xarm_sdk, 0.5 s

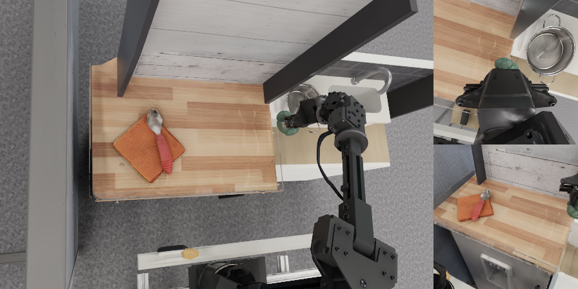R 322 -155 99, 16 6 -99, 30 -95 0, 18. Camera 146 251 716, 18 -34 -92, -5 -94 34
arm.set_servo_cartesian([322.4, -155.3, 99.4, -179.7, -9.8, 17.3])
arm.set_gripper_position(300)

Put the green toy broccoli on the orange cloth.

arm.set_servo_cartesian([297.1, -8.0, 95.3, -179.6, -10.5, 21.9])
arm.set_gripper_position(0)
